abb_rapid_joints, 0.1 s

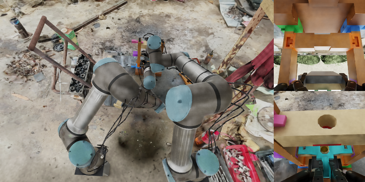R joints 105 -66 92 -146 -98 -165, 695 -21 201, 51 0 -86, -3 -100 -1, 14. L joints 41 -46 104 -214 -44 -17, 716 -21 156, 96 -1 -28, 1 100 0, 67. Camera -135 47 1015, 54 1 -84, 6 -100 2
T_ROB_R: MoveAbsJ [104.6,-66.0,92.1,-146.3,-97.6,-165.3], vmax, fine, tool0;
T_ROB_R: g_MoveTo 14.2;
T_ROB_L: MoveAbsJ [40.9,-45.9,103.5,-213.8,-44.1,-17.3], vmax, fine, tool0;
T_ROB_L: g_MoveTo 67.3;

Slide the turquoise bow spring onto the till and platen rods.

T_ROB_R: MoveAbsJ [104.5,-65.6,91.6,-146.2,-97.6,-165.4], vmax, fine, tool0;
T_ROB_R: g_MoveTo 0.0;
T_ROB_L: g_MoveTo 27.1;
